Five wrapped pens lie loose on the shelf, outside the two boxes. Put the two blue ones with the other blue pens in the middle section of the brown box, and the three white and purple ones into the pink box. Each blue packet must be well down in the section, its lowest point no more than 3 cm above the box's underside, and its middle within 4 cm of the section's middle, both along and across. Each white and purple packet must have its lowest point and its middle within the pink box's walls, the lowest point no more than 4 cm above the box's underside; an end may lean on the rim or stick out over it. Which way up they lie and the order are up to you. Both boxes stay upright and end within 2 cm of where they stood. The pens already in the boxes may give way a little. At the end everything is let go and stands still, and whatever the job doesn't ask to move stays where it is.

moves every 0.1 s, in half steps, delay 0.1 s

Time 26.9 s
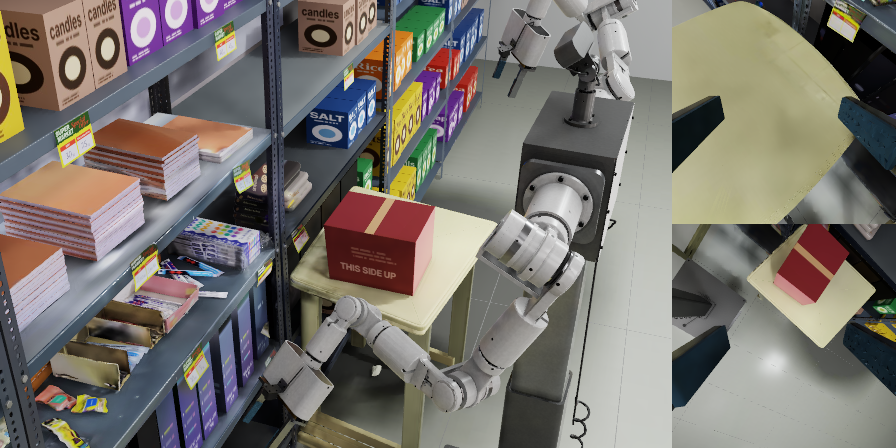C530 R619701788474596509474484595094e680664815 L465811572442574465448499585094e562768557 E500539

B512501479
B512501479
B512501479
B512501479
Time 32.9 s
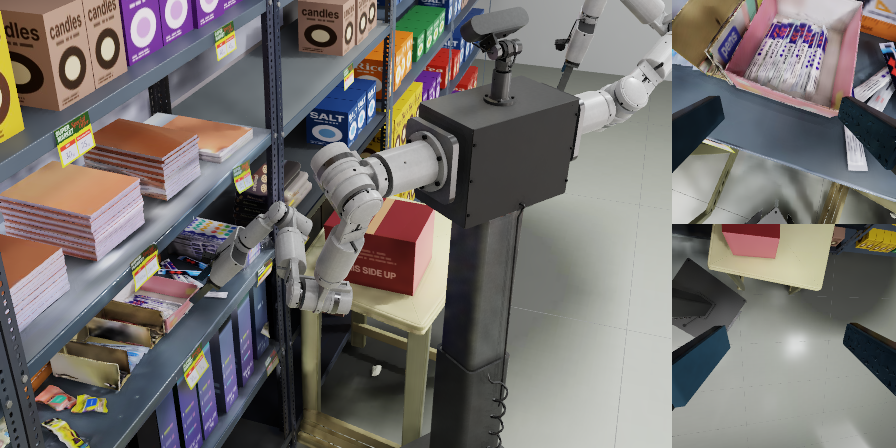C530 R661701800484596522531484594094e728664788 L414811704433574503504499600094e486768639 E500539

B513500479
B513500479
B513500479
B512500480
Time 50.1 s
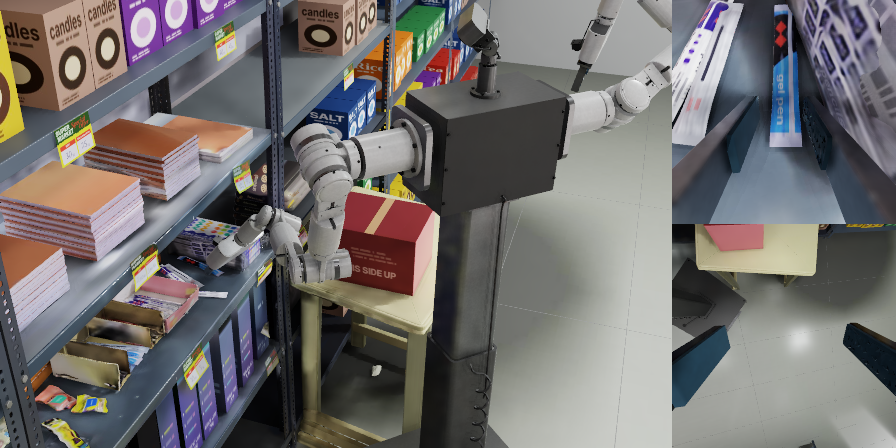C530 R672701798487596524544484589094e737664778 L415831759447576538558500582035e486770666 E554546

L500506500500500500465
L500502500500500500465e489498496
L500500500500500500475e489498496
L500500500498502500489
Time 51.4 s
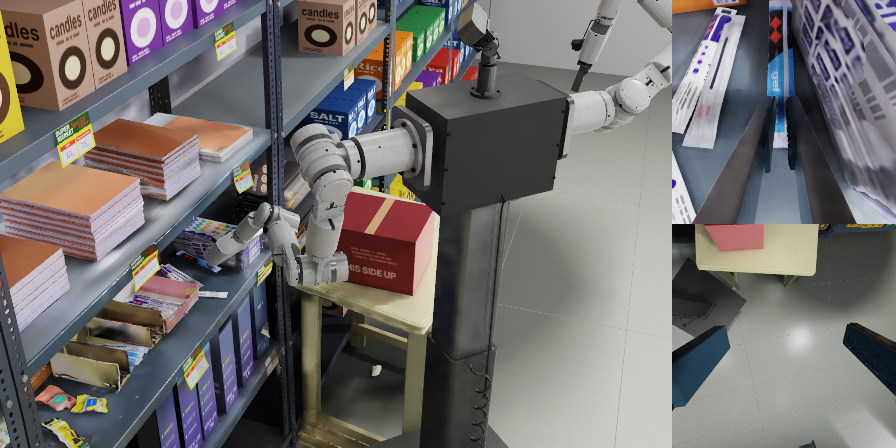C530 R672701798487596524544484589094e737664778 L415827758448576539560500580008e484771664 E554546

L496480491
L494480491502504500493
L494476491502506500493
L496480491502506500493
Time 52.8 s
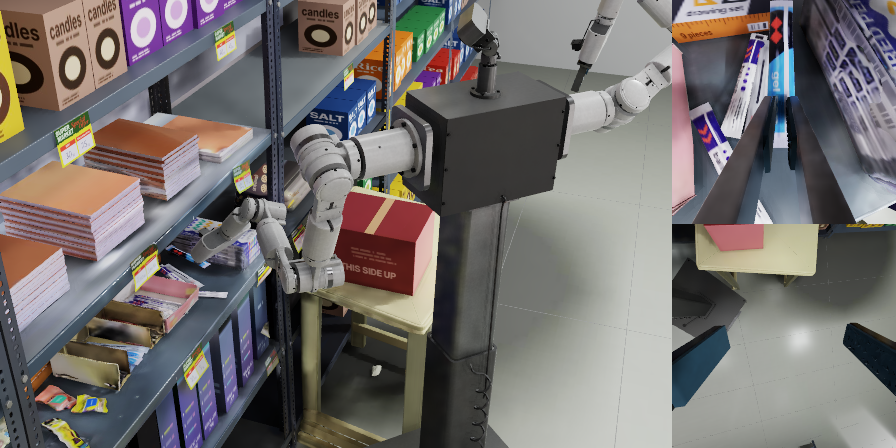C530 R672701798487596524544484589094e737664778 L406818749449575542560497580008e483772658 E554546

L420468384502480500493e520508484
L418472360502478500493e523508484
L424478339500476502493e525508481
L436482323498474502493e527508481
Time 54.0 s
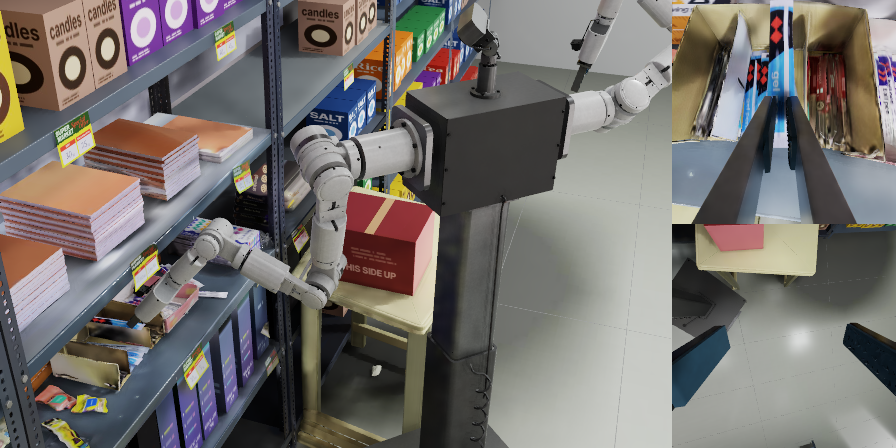C530 R672701799487596524543484589094e737664778 L380809664436575513524504597008e495776650 E554546

hold
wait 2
L498510500
L496522499502502500493
L496528499
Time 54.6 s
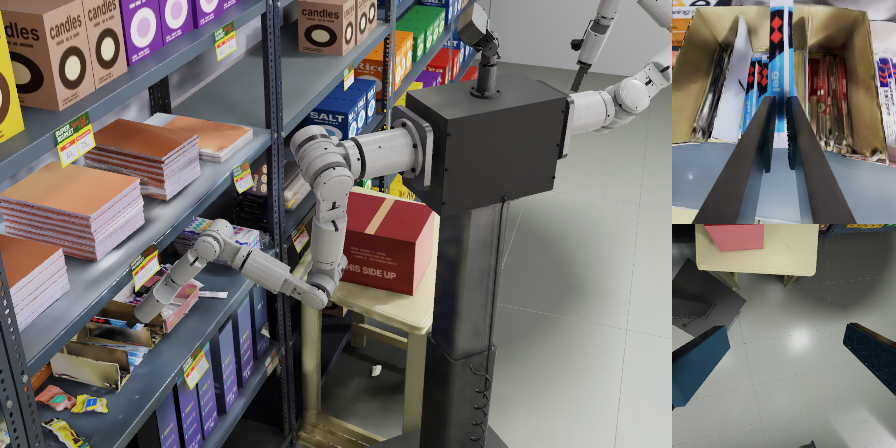C530 R672701799487596524543484589094e736664778 L380810664435575513524504597008e495776650 E554546

L496528499502502500493
L496520499
L496520499502502500493
L496524499e498500478
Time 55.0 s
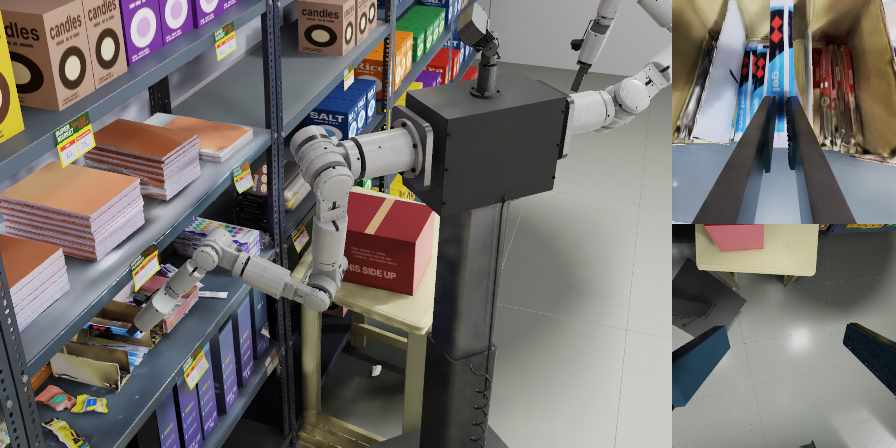C530 R672701799487596524543484589094e736664778 L379816664436575515525502597008e496776648 E554546

L496528499502502500493e498500478
L496528499
L494526499502502500493
L494526499502504500493
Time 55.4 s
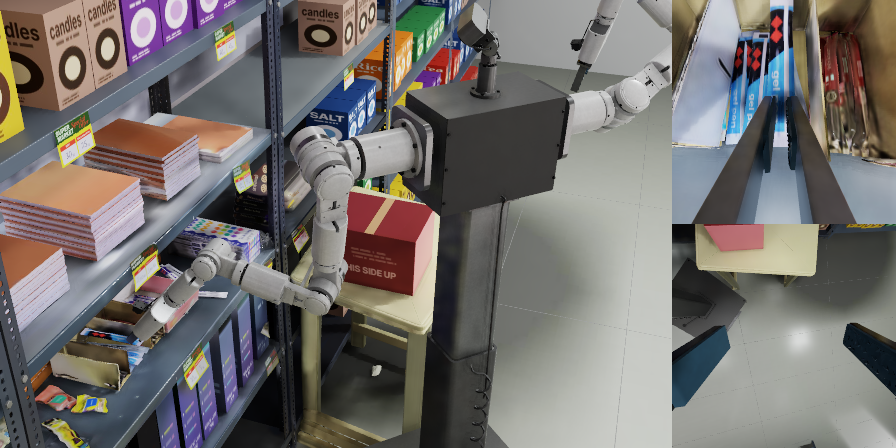C530 R672701799487596524543484589094e736664778 L378822664436575517527501596008e496776645 E554546

L495524497
L495522497
L496524499500502500493
L498514500500502500517
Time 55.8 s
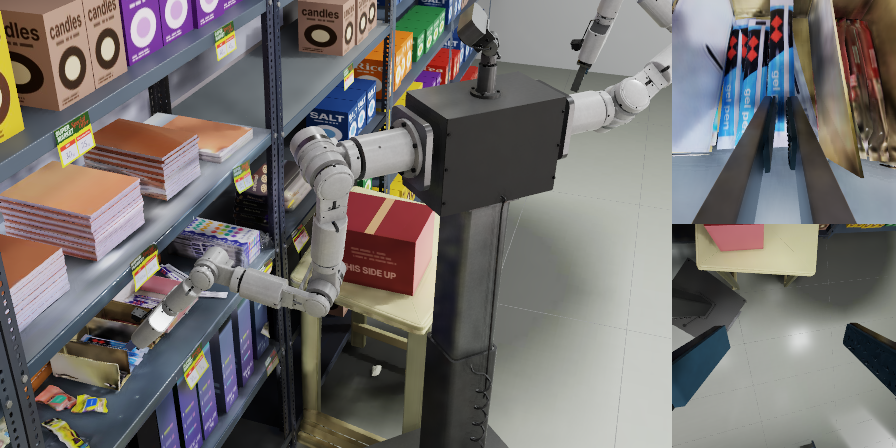C530 R672701799487596524543484589094e736664778 L377827664437575519529500596008e496776643 E554546

L500504500500500500517
L500500500500500500511
hold
hold
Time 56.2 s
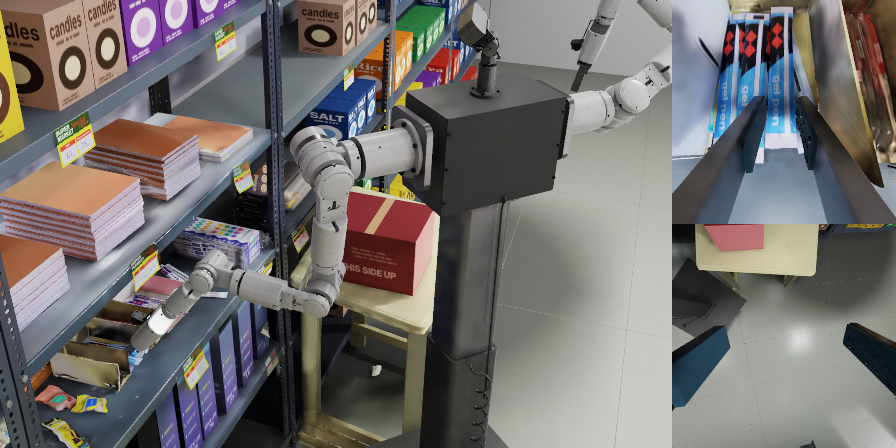C530 R672701799487596524543484589094e736664778 L377828664437575519529500596024e496776642 E554546

hold
L506490497
L513480492
L516478489
L511484494
L511484494500498500500
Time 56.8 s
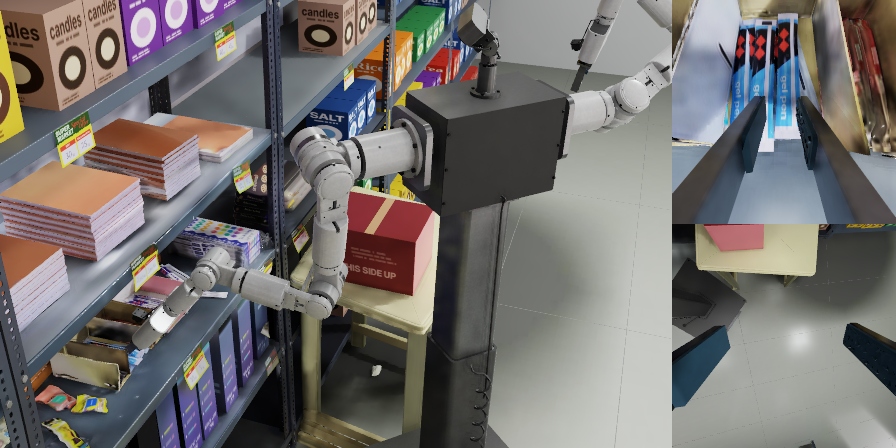C530 R672701799487596524543484589094e737664778 L379825661437575518529501596024e497776641 E554546

L513480494500496500500
L517478493500494502500
L517478493
L517480493500496502500
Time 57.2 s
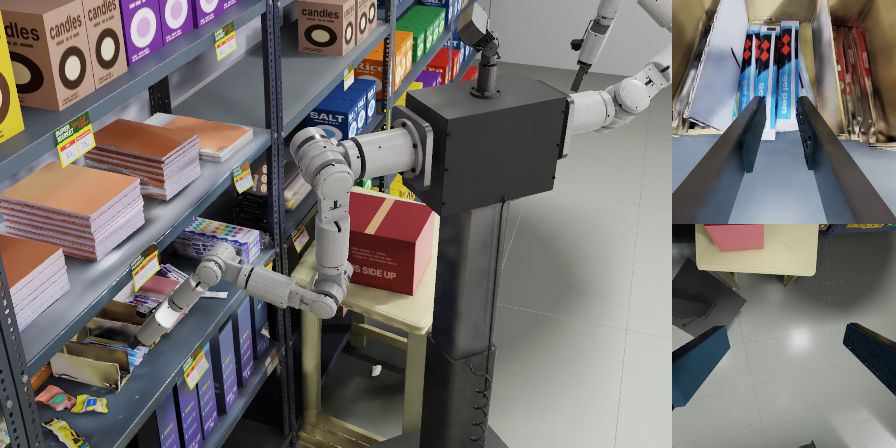C530 R672701799487596524543484589094e737664778 L382821660436574517526500597024e500776642 E554546

L517478493500494502500
L511486496e509498484
L511486496500496500512e509498482
L515480493498494502512
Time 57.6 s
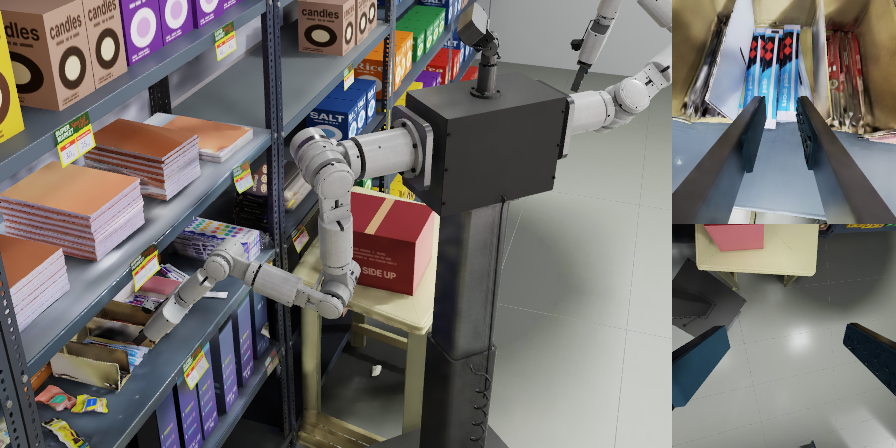C530 R672701799487596524543484589094e737664778 L385817659434574515523500597027e504776642 E554546

L517476493501492504505
L517478495500492502500
L517478495500492502500e517498491
L517478495500492502500e517496483
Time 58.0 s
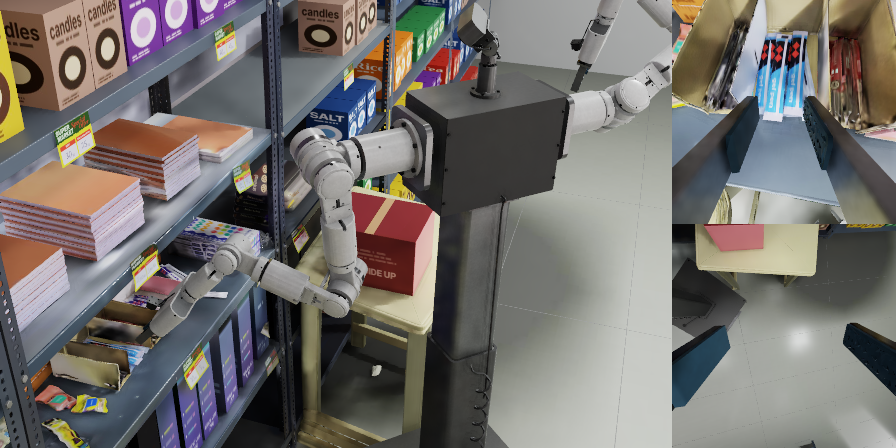C530 R672701799487596524543484589094e737664778 L388812658432572511517501599036e508776642 E554546

L511486494
L511486496498496502500
L515480493499492504500
L517478495501492504500e517496481
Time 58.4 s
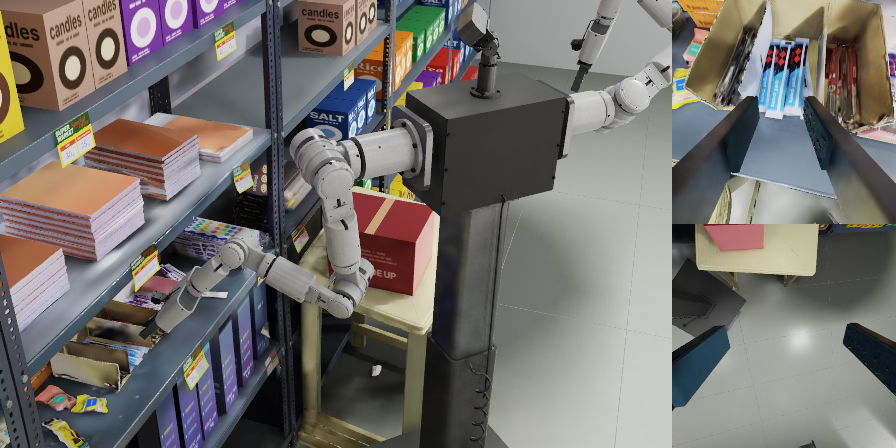C530 R672701799487596524543484589094e737664778 L391809656430571508513502599036e510775641 E554546

L512484498e506496464
L508496497
hold
hold
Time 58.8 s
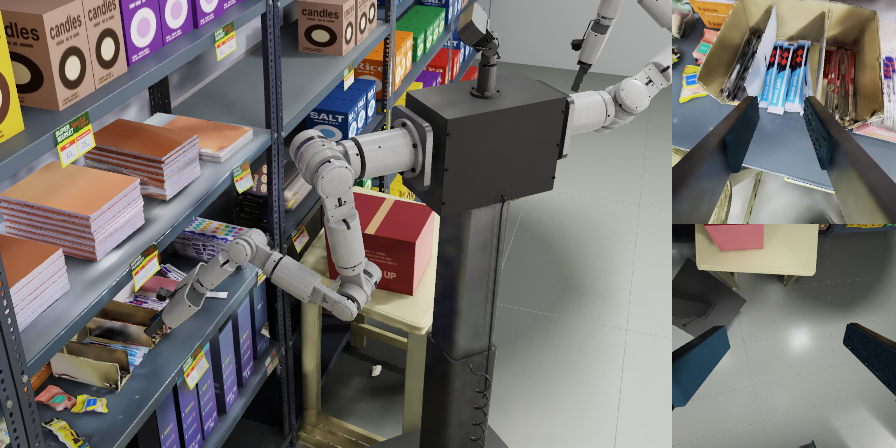C530 R672701799487596524543484589094e737664778 L393807656430571506510501599036e512775638 E554546

hold
L505512517501498496500e498500511
L522542565502500489500e497500527
L543570626505502481500e497500549
L565582673504502477500e494498568
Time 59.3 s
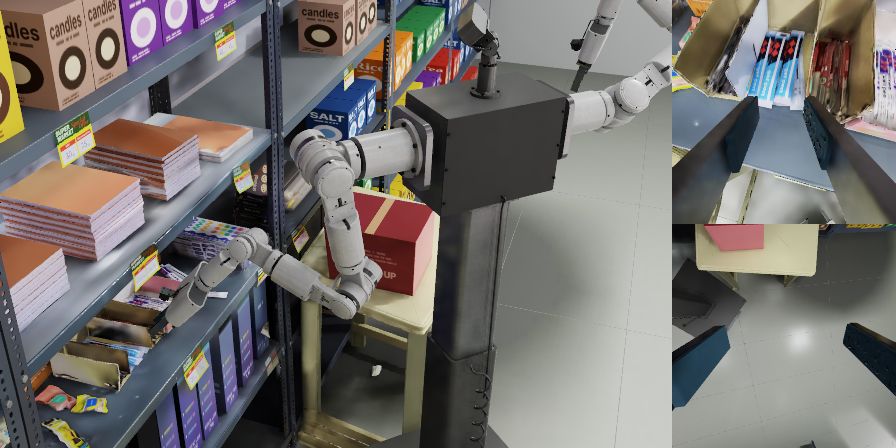C530 R672701799487596524543484589094e736664778 L396812665433574506509500600036e512775642 E554546

L580570697498504480500e496492580
L588546702496506487500e497488584
L584518690495506497500e498484582
L572496664495506505500e500482571
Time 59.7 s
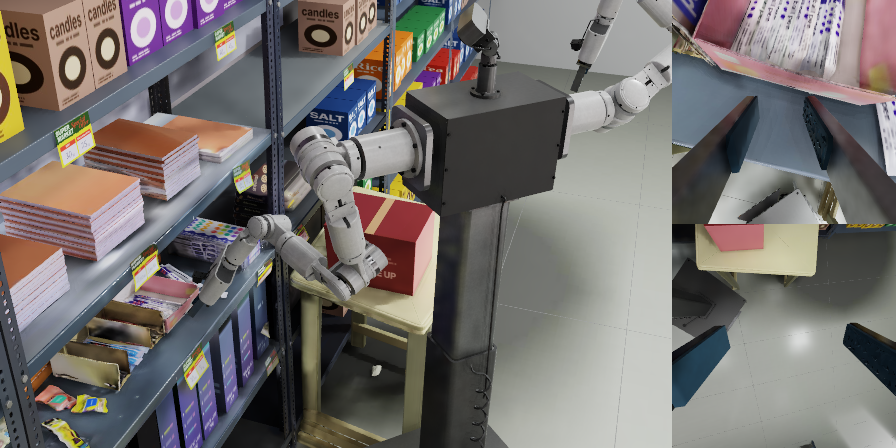C530 R672701799487596524543484589094e736664778 L413825705443582507511498599036e511773657 E554546

L553482625495506507500e500484557
L531482574497504507500e500488535
L511492527e502496512
L501498504
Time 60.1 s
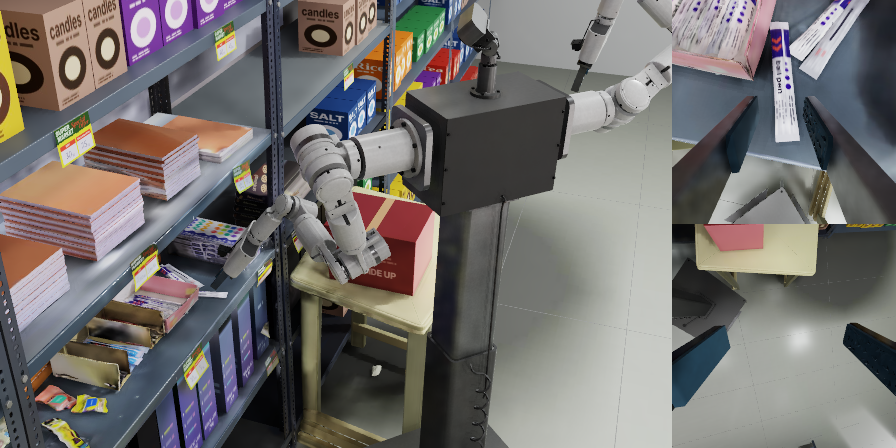C530 R672701798487596524544484589094e737664778 L423823729440580508514500599036e511771668 E554546

hold
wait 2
L492506501500498502500
L482514501503496504500
L478518502501496504500e463506484
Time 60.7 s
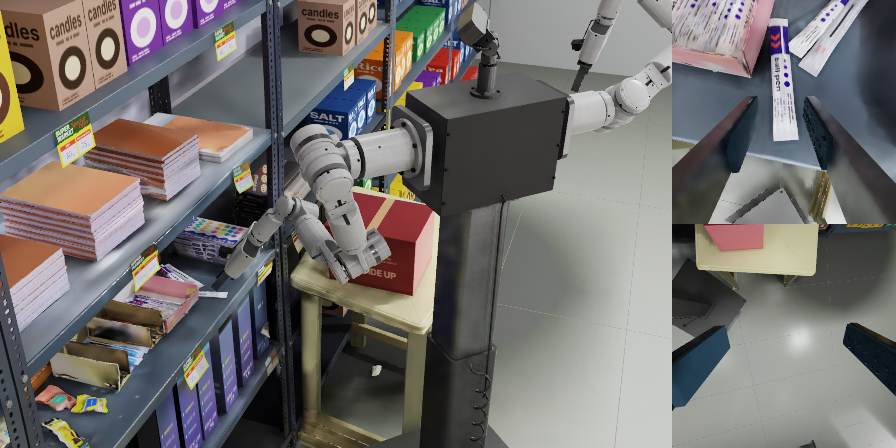C530 R672701798487596524544484589094e737664778 L422824729440579508513500599036e510771668 E554546

L484512501501496504500e456508483
L484514499501496504500
L484520501
L482520503501496504500
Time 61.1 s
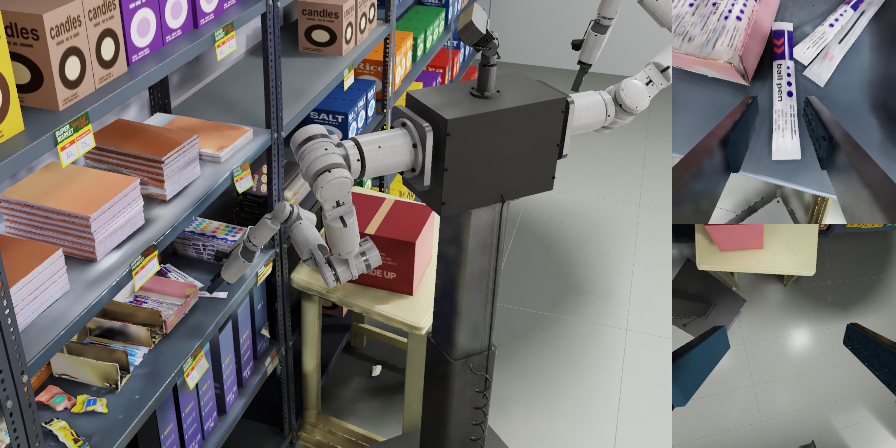C530 R672701799487596524544484589094e737664778 L419828729437578506510500600036e504772666 E554546

L482520501501496504500e464502492
L488518500e461502487
L492516499
L498508500500500500464
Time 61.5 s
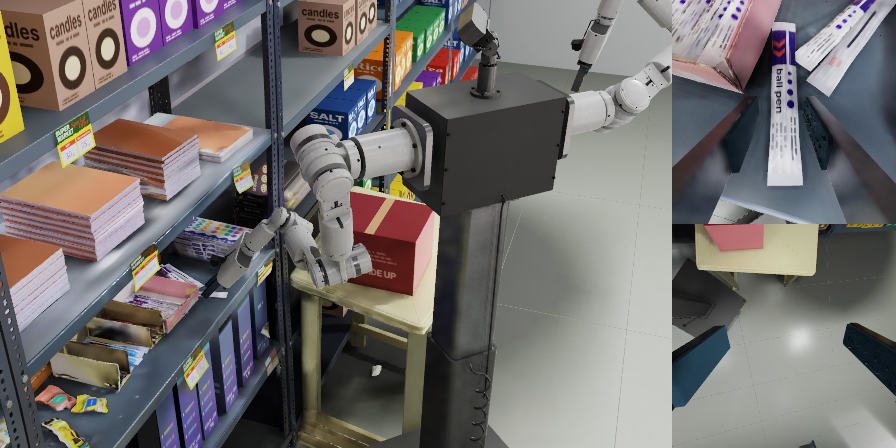C530 R672701799487596524544484589094e737664778 L415831730435576505508500600036e498772665 E554546

L500502500500500500464
L500500500500500500475
L500498500500500500488
L500498500500500500493
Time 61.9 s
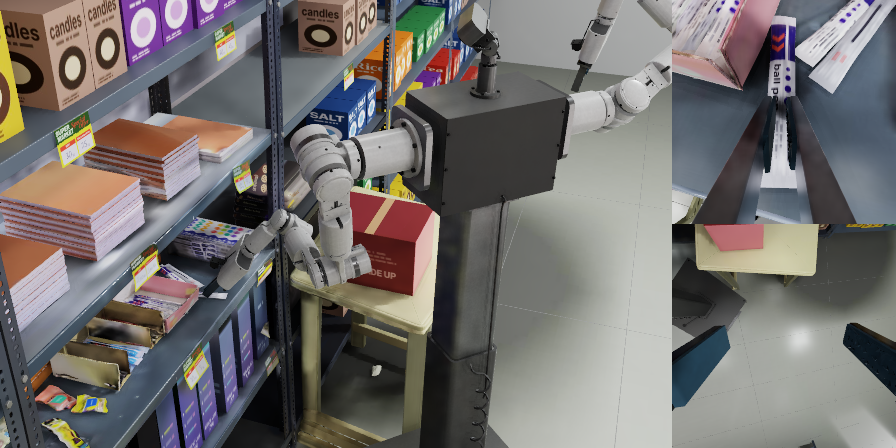C530 R672701799487596524544484589094e737664778 L415832730435576505508500600008e498772665 E554546

L500500500500500500493
L500500500500500500493
L499488506
L498478513
L500484510
L499482508500504502493e476500492
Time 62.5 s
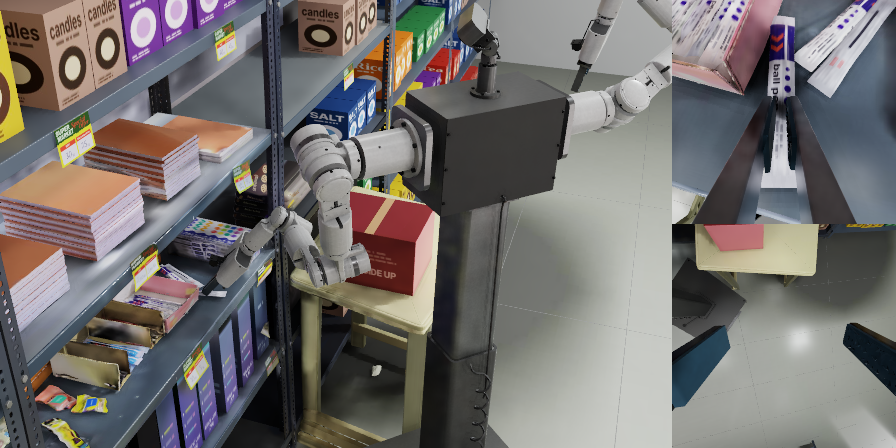C530 R672701799487596524544484589094e737664778 L414831730435576505507500600008e497772666 E554546

L498476511500508502493e473500485
L494472511500508500493
L498476511502508500493
L498476511502512500493
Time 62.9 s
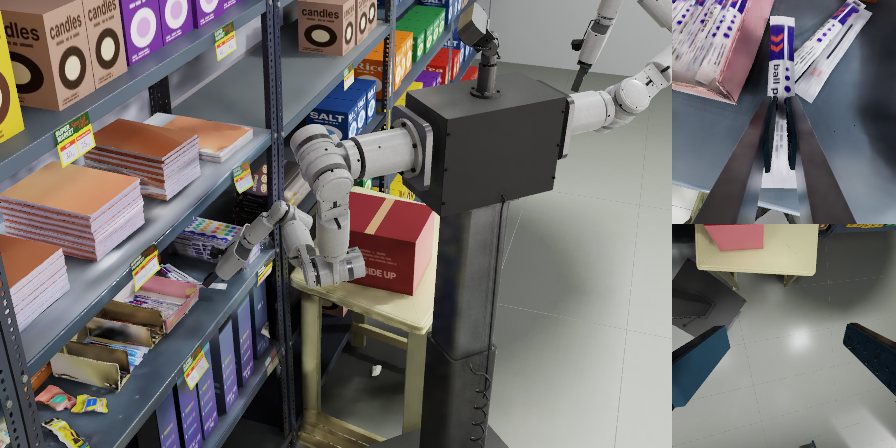C530 R672701799487596524544484589094e737664778 L415825733435576509513499599008e494772664 E554546

L498474511500516500493
L498472511502516500493e474502478
L498476511502514500493e471500477
L495476507500516500493
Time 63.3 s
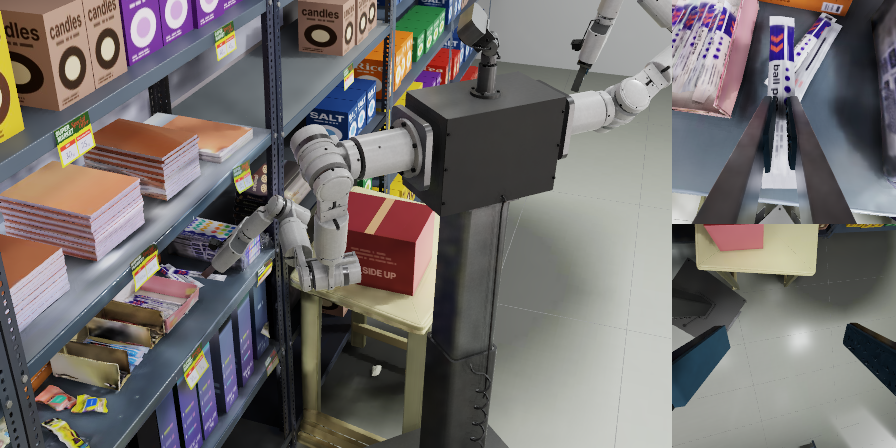C530 R672701799487596524544484589094e737664778 L414820736437576517524498597008e491772661 E554546

L496474509502516500493
L497484505502510500493
L500494502
hold
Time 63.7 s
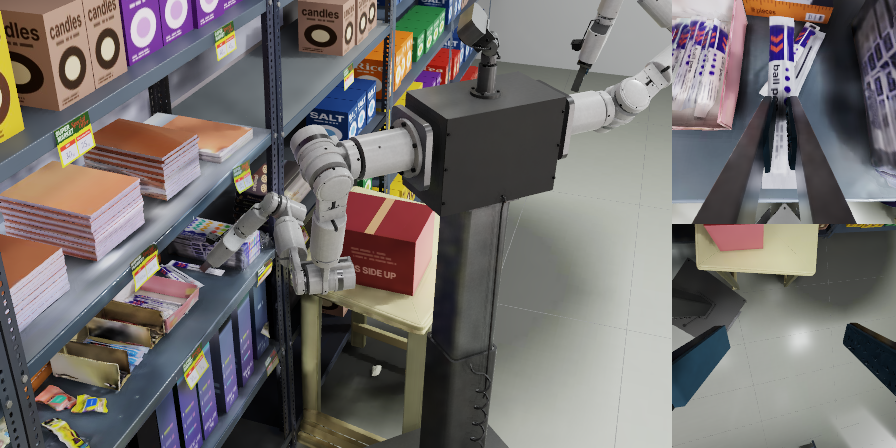C530 R672701799487596524544484589094e737664778 L414816737439576523532497595008e488773658 E554546

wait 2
L486500488e498500500
L449498463496498501493e497500494
L412498430494494503493e494502491
L396496409494494503493e495504485
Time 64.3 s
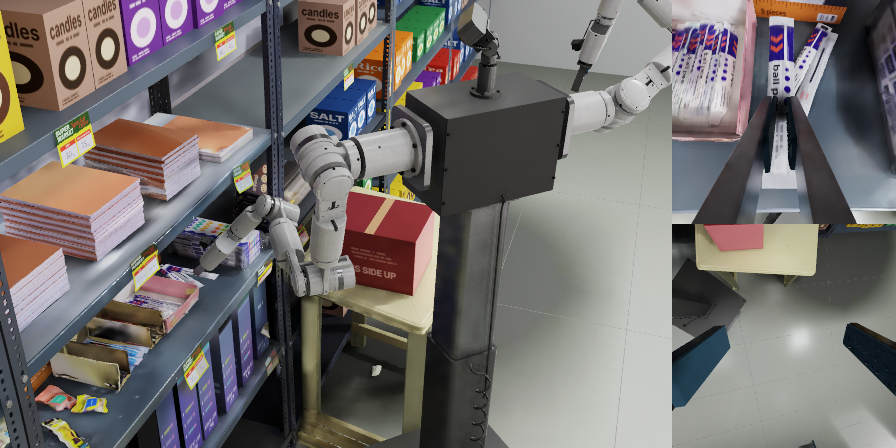C530 R672701798487596524544484589094e737664778 L407817731439576521532500595008e488773657 E554546

L406496407496494503493e496504487
L439498434e498502490
L477498472e499500496
L495498495
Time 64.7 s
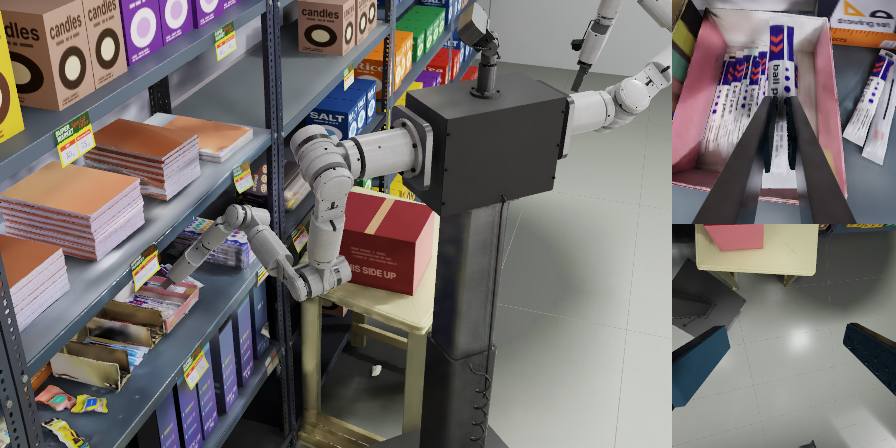C530 R672701799487596524543484589094e737664778 L390816715436575517529503596008e487774655 E554546

hold
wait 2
L498512502
L498524502
L498526500500502500493
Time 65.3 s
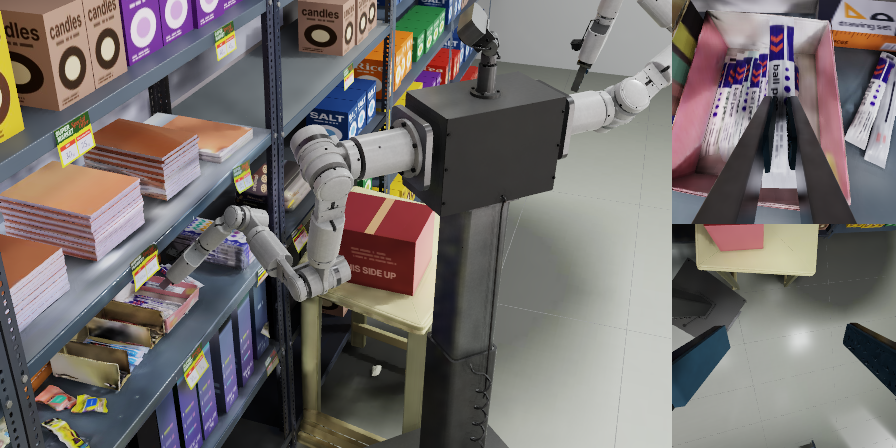C530 R672701799487596524543484589094e737664778 L389817716436575517529502596008e487774654 E554546

L498516500
L498518500
L496524501502502500493
L496526501
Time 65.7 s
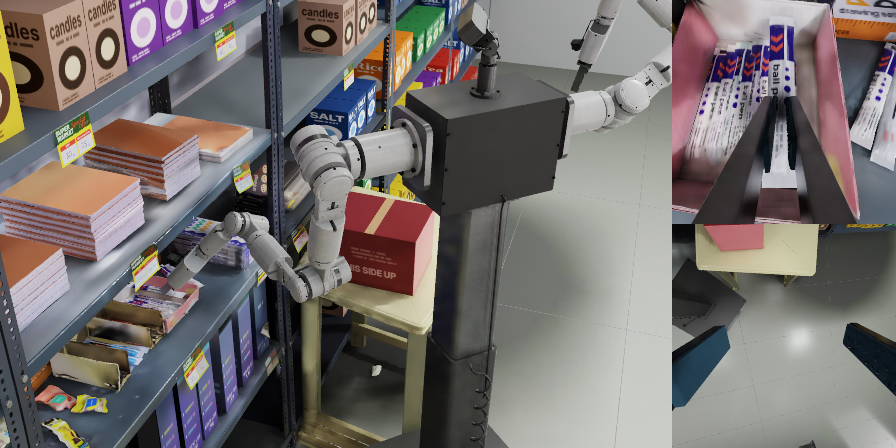C530 R672701799487596524543484589094e737664778 L390821717437575519530502595008e487774653 E554546

L498526500502502500493
L498524502
L498520500
L498516500
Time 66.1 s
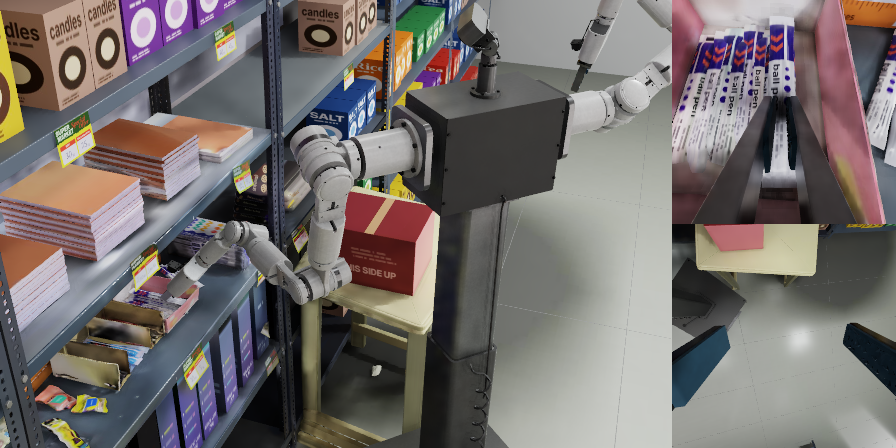C530 R672701799487596524543484589094e737664778 L389827717437575521532500595008e488774652 E554546

L498508500500502500517
L498502500500502500517
L500498498500500500511
hold
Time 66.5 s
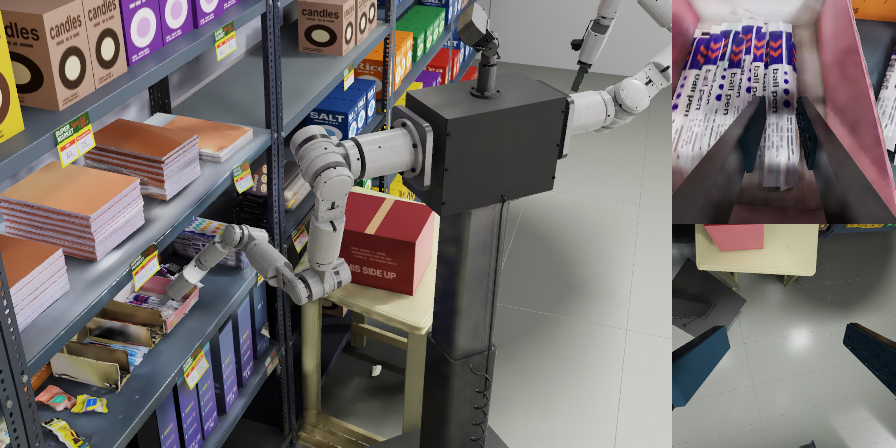C530 R672701799487596524543484589094e737664778 L389829717437575521532501595024e487774652 E554546

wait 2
L499488504
L499478508
L500474512
L500478510500502502500
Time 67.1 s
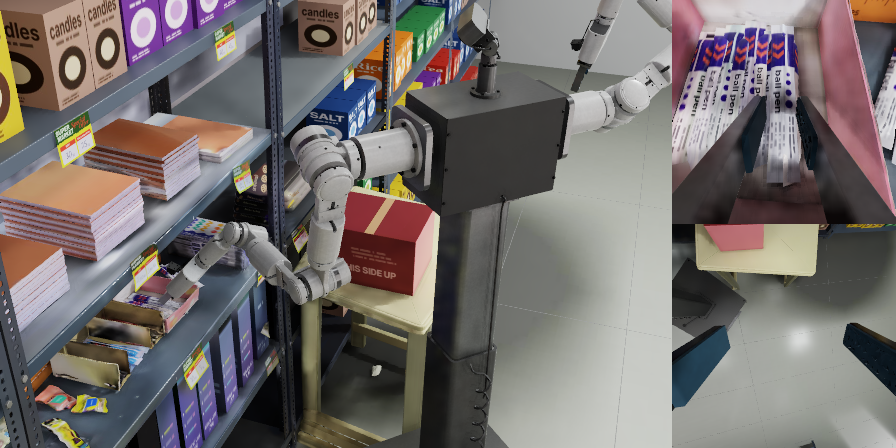C530 R672701799487596524543484589094e737664778 L389827717437575520532501595024e487774652 E554546

L501478508500504502500
L502474510500506500500
L500472512502506500500
L500472512502506502500
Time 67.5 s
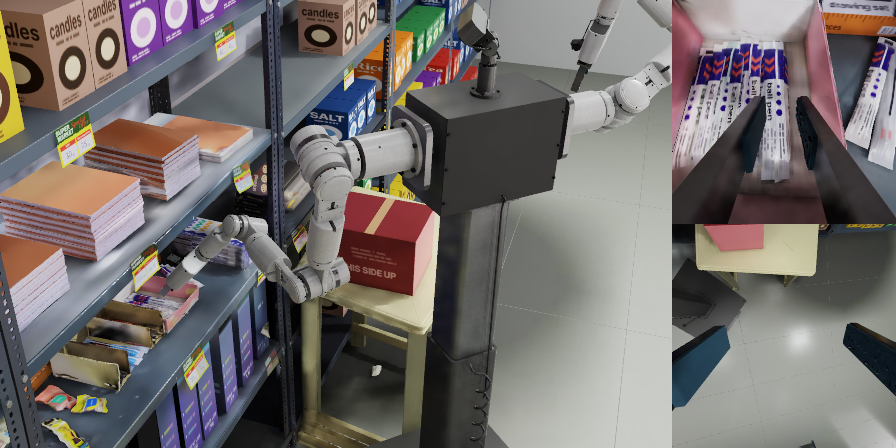C530 R672701799487596524543484589094e737664778 L389822719438575522535501594024e486774653 E554546

L500474512500506502500
L500474512500506500500
L499478508
L501478508502504500506
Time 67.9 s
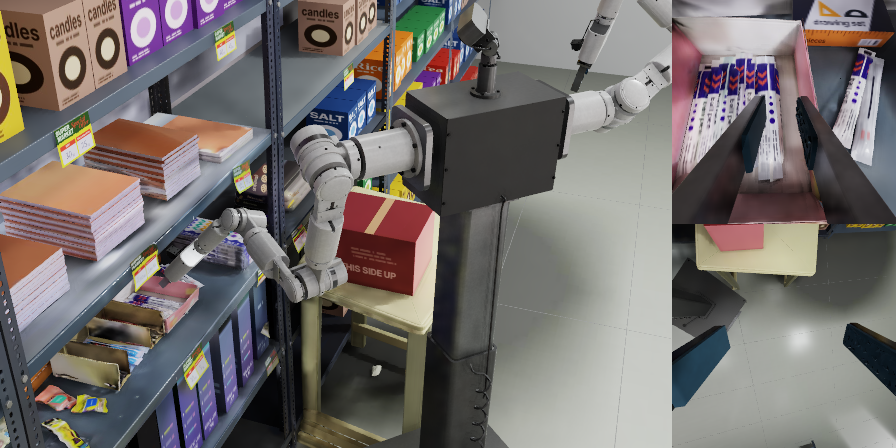C530 R672701799487596524543484589094e737664778 L389817721438575525539501592024e485773653 E554546

L502476512502508502506
L500474512500508502500
L499480508
L501490504
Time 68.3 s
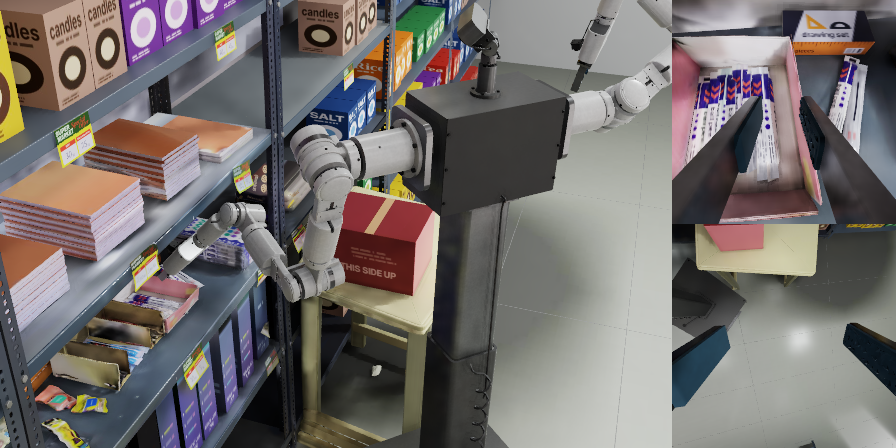C530 R672701799487596524543484589094e737664778 L389812724439574529543501590029e483773653 E554546

hold
hold
hold
L530524554498522498500e494498499
L594576640491560497500e484494501
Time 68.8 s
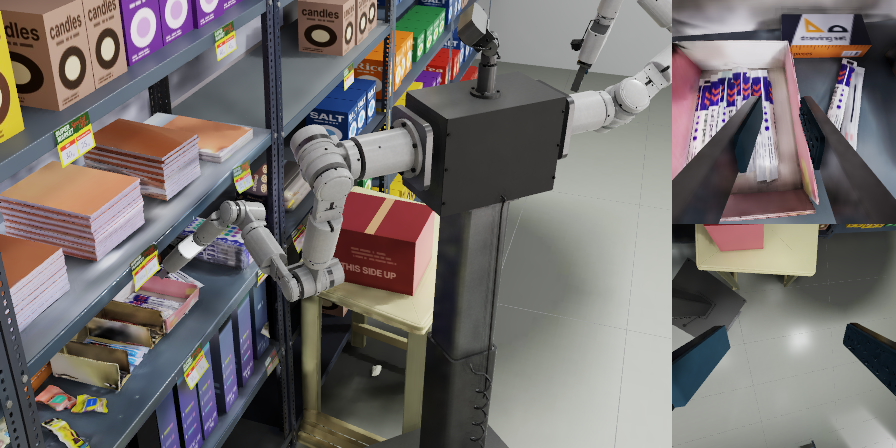C530 R672701799487596524543484589094e737664778 L390812726440574530546501589029e483773653 E554546

L612590641491564495500e484494503
L560546565495532497500e492496499
L512508512
hold
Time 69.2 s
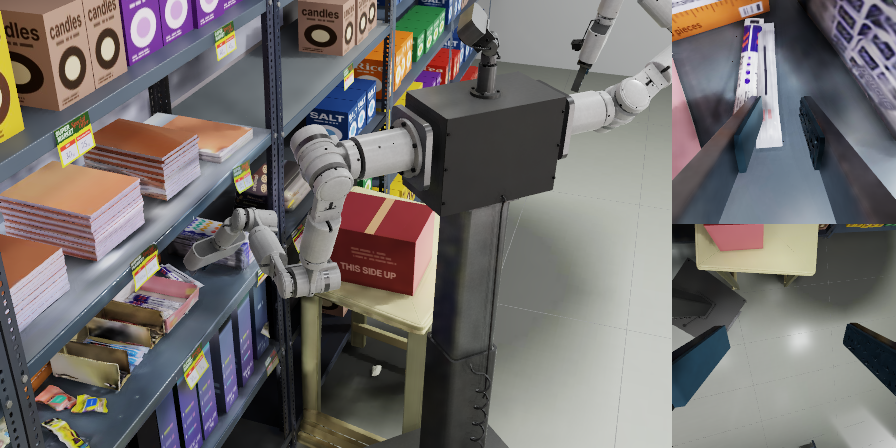C530 R672701798487596524544484589094e737664778 L406825747454577545572503569029e480772654 E554546

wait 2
L497510494504498501500
L496520491507496505500
L498522488505496505500
L499522492505498503500
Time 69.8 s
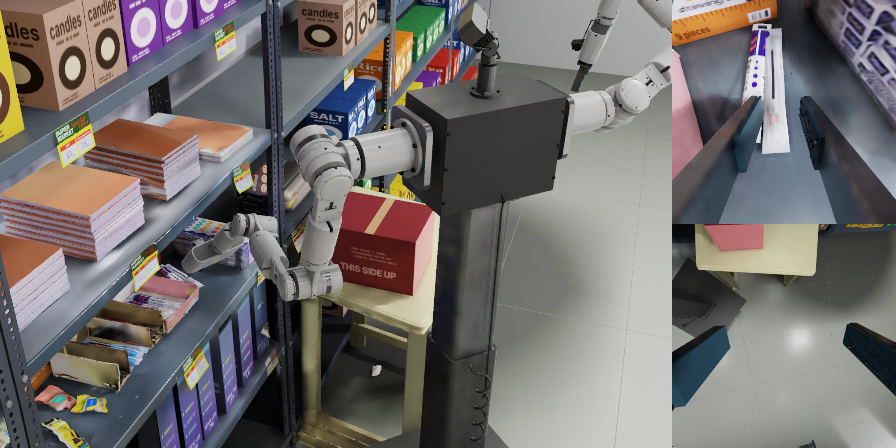C530 R672701798487596524544484589094e737664778 L405826746451574546571503570030e482773652 E554546

L499526494
L499528492505498503500
L499516494
L501512496
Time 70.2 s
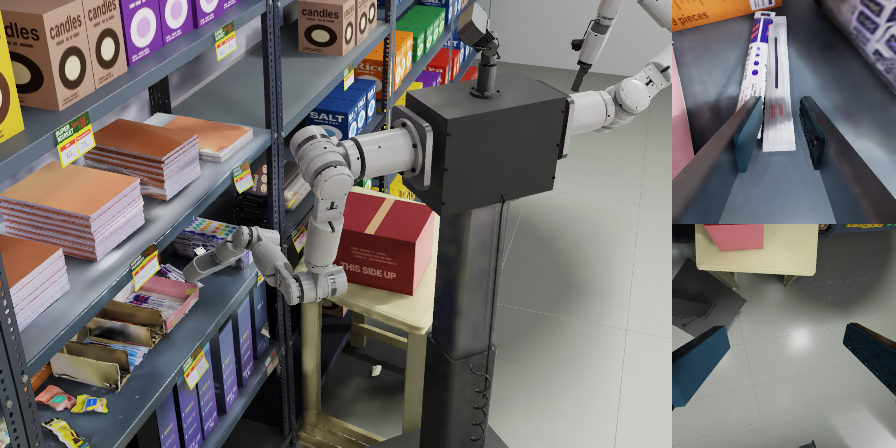C530 R672701799487596524544484589094e737664778 L404831745449571548570502571030e484773650 E554546

L500510500
L500506500500500500471
L500502500500500500471
L500500500500500500481
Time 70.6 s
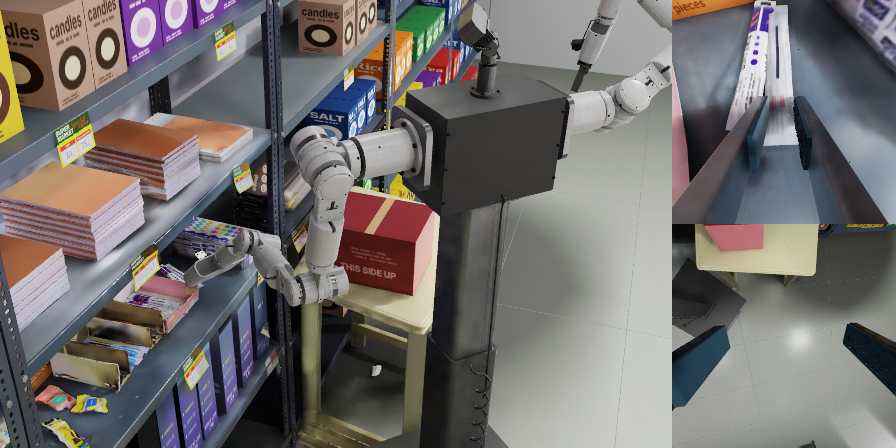C530 R672701799487596524544484589094e737664778 L404833744449571548570502571014e485774649 E554546

L500500500500500500493
L500500500500500500493
L500500500500500500493
L500488498
L499476496
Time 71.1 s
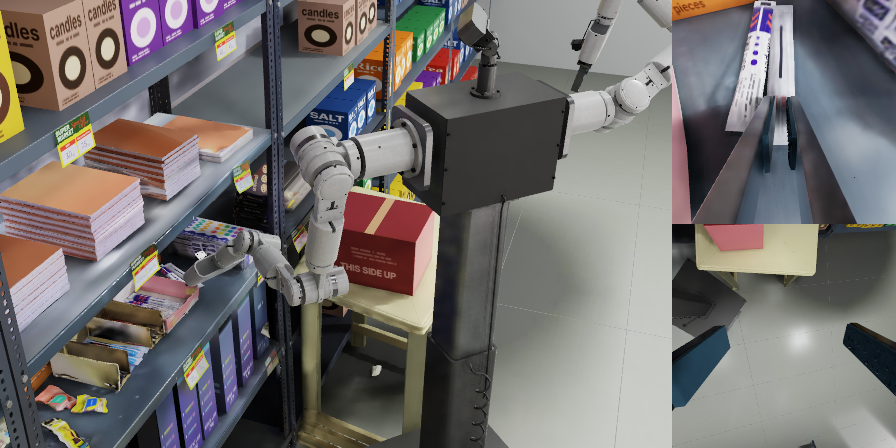C530 R672701799487596524544484589094e737664778 L404833744449571548570502572008e485774649 E554546

L499480496
L499480496500498500493
L499474496
L497470496500496500493
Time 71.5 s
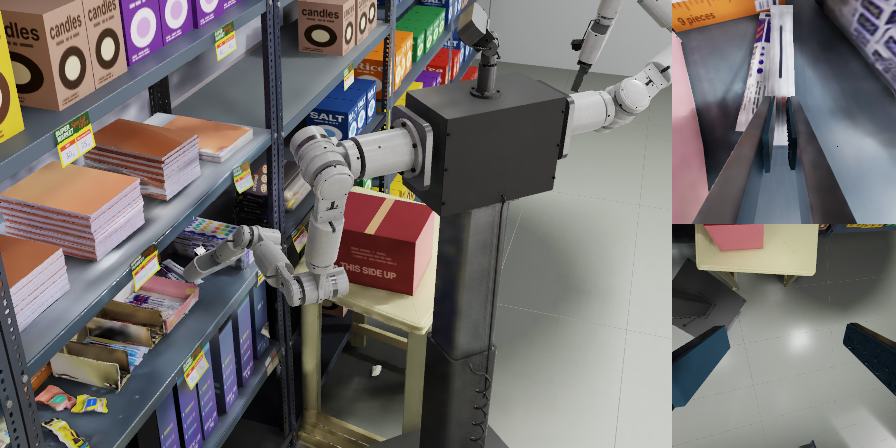C530 R672701799487596524544484589094e737664778 L405828743448571547569502572008e485774649 E554546

L497472496
L497472496500496500493
L499474496502496500493
L499472496502494502493
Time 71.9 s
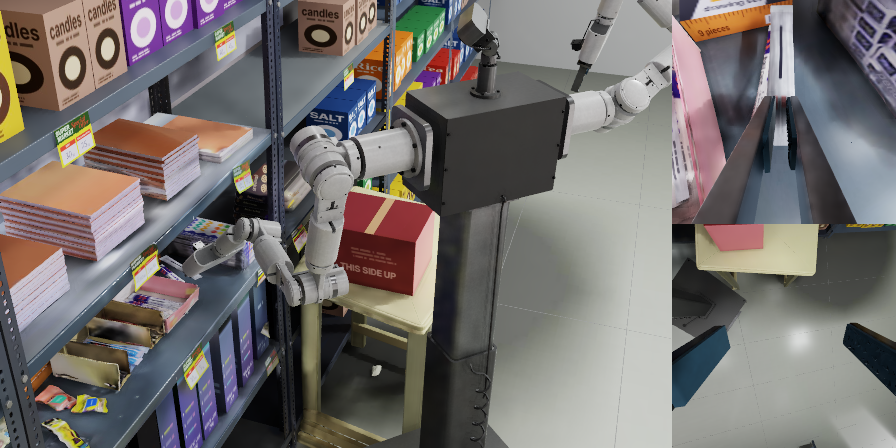C530 R672701799487596524544484589094e737664778 L404823742447572546567502574008e485774649 E554546

L497472494
L499472496500496500493
L499474496500494500493
L498484498
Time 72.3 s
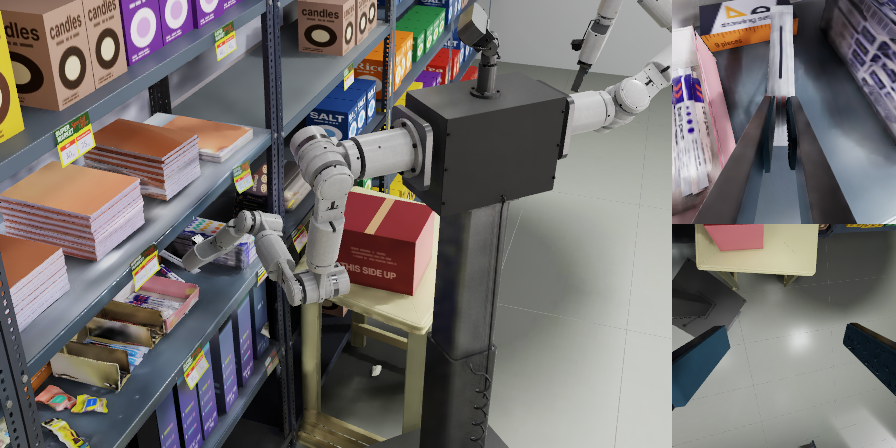C530 R672701799487596524544484589094e737664778 L404817741445571544564502577008e486774649 E554546

L498494500
hold
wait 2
L487498464500488500493e512502490
L459500373500460498493e538508473
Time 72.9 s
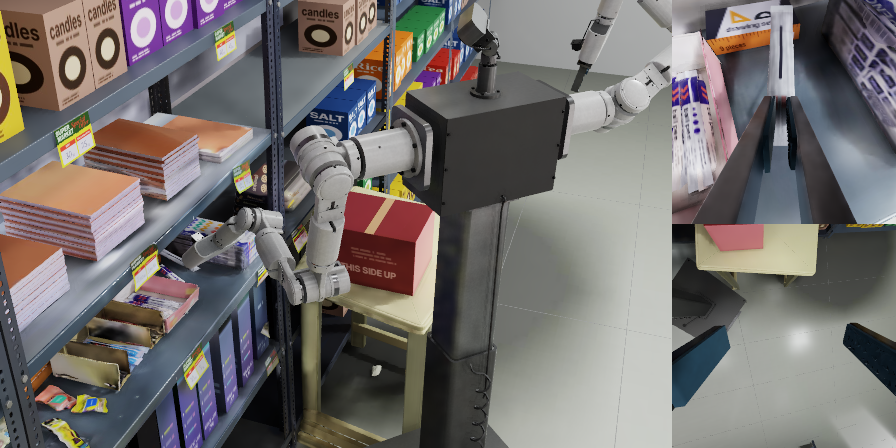C530 R672701799487596524544484589094e737664778 L403816740444571543562502578008e487774649 E554546

L445502297499440496493e558510461
L461502320498450498493e551506466
L487504417498478498493e522502486
L499502484
